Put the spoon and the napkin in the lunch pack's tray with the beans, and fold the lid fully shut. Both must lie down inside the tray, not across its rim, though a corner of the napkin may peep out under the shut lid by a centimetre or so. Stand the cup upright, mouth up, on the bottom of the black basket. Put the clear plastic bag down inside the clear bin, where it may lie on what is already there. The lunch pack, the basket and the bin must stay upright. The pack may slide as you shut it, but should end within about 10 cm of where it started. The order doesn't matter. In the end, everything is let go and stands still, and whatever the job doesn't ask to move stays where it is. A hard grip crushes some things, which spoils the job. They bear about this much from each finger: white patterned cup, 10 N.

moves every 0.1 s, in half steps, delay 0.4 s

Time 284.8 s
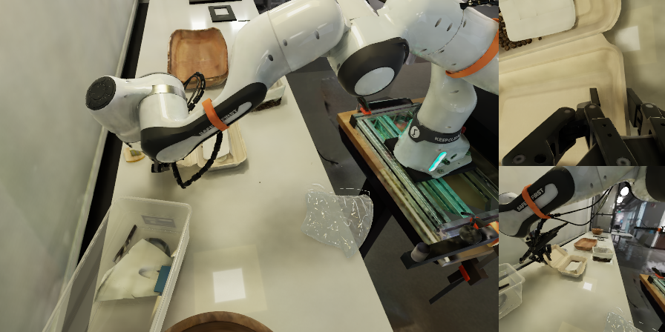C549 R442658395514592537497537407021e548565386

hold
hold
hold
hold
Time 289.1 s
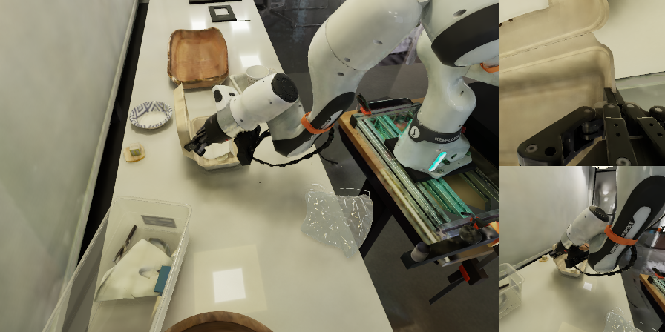C549 R454646397429568517476500403003e571534365

hold
hold
hold
hold
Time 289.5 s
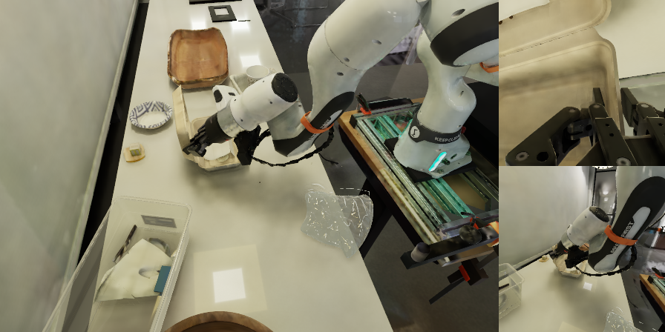C549 R454646397429568517477500403027e571534365

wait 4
R505492499
R512484495501500498500
R533464491502500497500
R553444484501500494500
R564408493507494492500
R570384503511490488500
R556364523515482486500
R542356535517478487500
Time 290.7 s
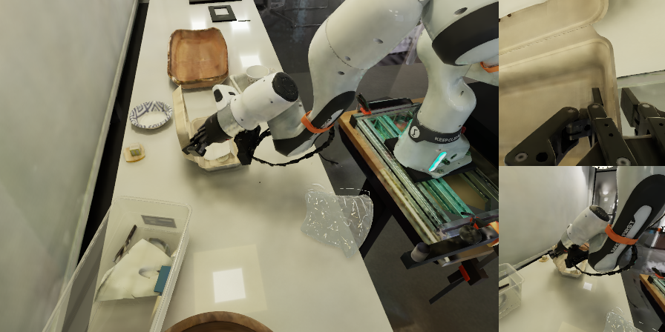C549 R454644396428568517477500403027e573532365

R495396553517474487500
R454440564517472487500
R415486572518472489500
R385506577520474493500
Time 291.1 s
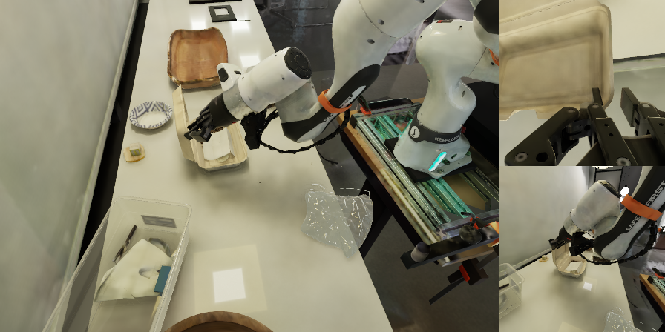C549 R458624397427566517484508402027e582520370

R382538566516482496500
R389568549512490495500
R407594534509496496500
R421612526507498495500
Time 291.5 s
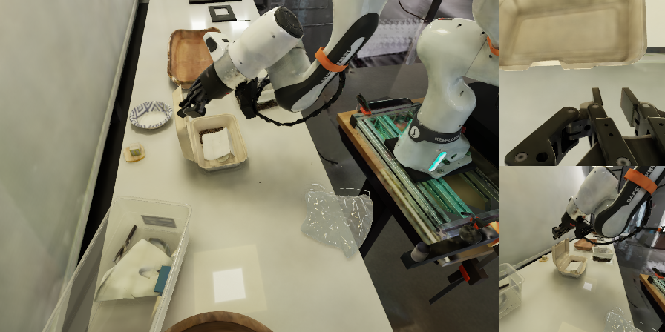C549 R450617406428568511498515401027e581514386

R469588519506498497500
R511556518
R550522517
R576502520
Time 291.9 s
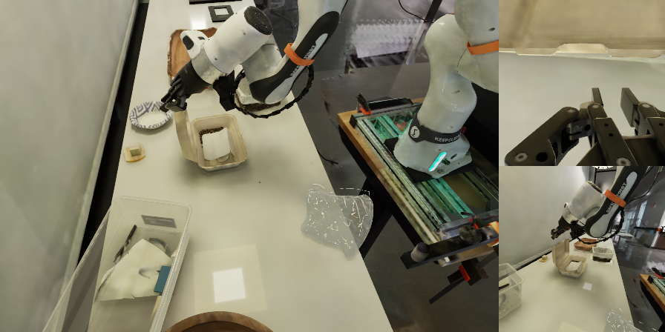C549 R438624414428569511502517402027e571520395

R603500522500498496500
R623504522497496489500
R641516523494492478500
R654522521491486472500
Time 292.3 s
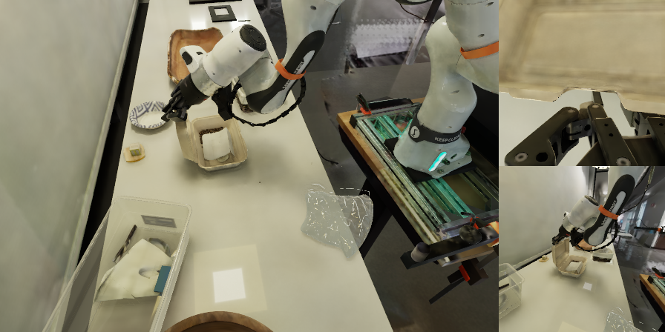C549 R439632417428568510503519402027e566525395

R652534520489484464500
R647544521487484458500
R617552521491490460500e588474702
R590546517493492464500e584494693
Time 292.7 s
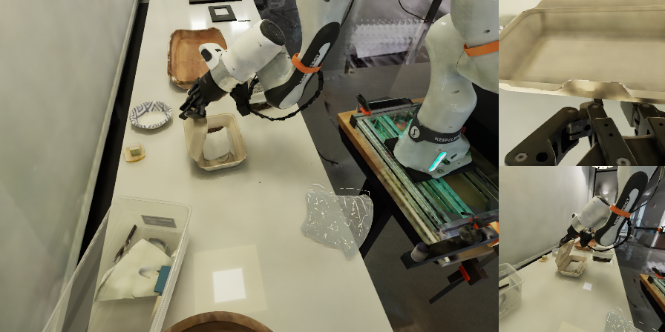C549 R454634420432573506509516402027e571520401

R585564516492490458500e580518702
R574568515491490460500e565530677
R567574511492488461500e550538655
R553570507491488467500e530540621
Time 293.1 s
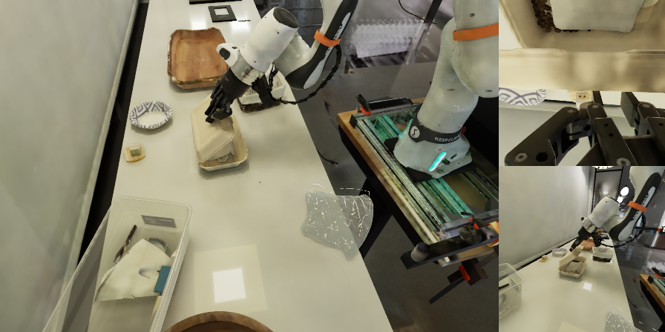C549 R468640422442582497517508402027e578515418

R538562498491492476500e513538583
R526552487491494483500
R516544479495496488500
R509532480497496489500
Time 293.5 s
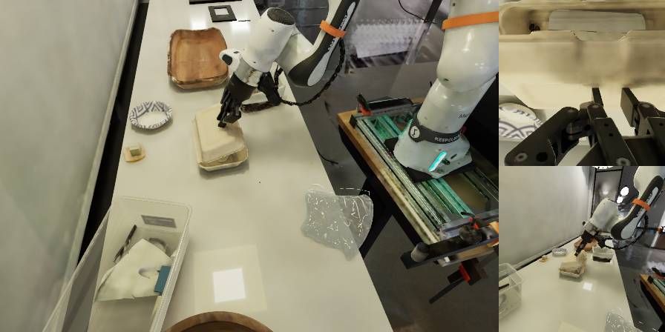C549 R478648426457590496520505402027e584516437

R506522485499498493500
R504518489499498493500
R505518491499498493500
R505518491499498493500
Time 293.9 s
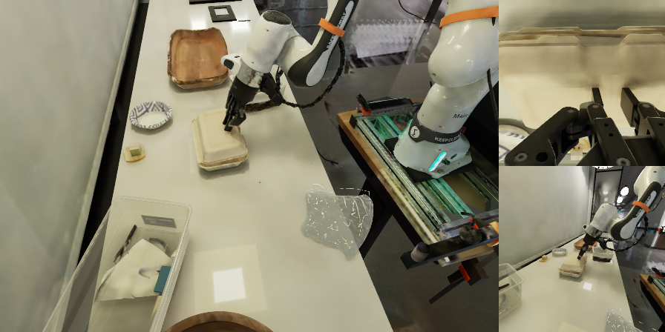C549 R480653426460591491522500402027e586520444

R504516493501498494500
R501512494
R500508496
hold
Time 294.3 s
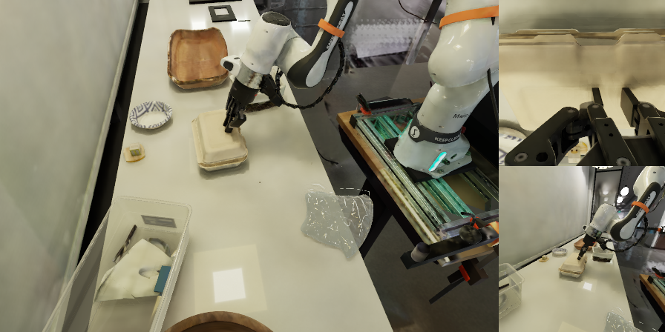C549 R481654426461592491522500402027e585520445

R501504503
R502504504
R502504504
R504504505
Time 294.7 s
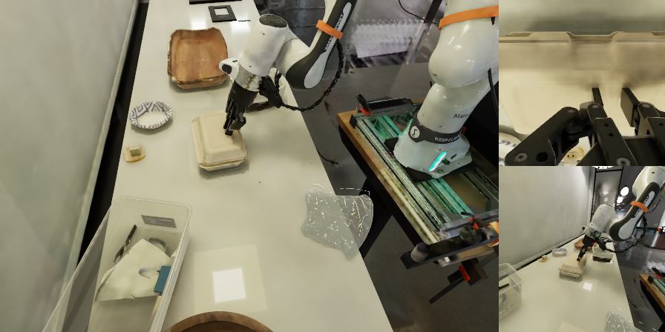C549 R480655424463593491523500403027e584521445

R506490501
R508478498
R521452487498508496536
R535426479496516491536
R559426474488540477533
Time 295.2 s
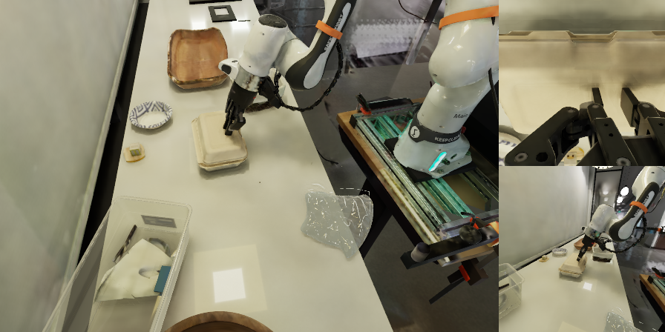C549 R480655424463593491523500403027e585520445

R578438473484562463523
R593456470480576454514
R595468467480586450500
R595472467480590447500
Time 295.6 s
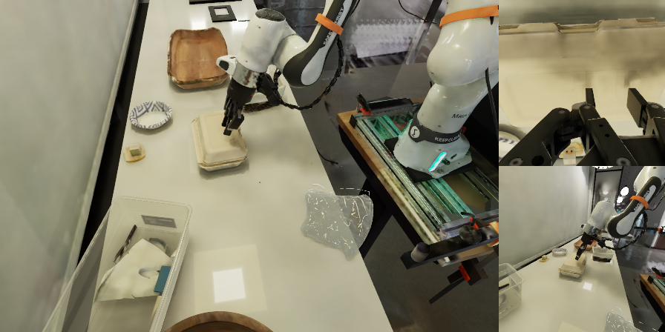C549 R481648420467594488515493401049e588518444

R593476470480594447500
R589476473480594447500e530462443
R586478475480596447500e526466446
R583480476482594446500
